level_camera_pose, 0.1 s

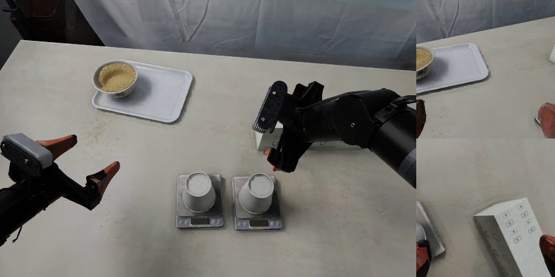R 141 463 290, -23 86 45, 39 -34 85, 99. L -216 458 232, 48 38 79, 85 2 -53, 94. Camera 642, 0 86 50, 100 0 0
R535616323477586545539466585099 L446615308548538579585502447094

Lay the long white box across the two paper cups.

R543617327480590539531468590100
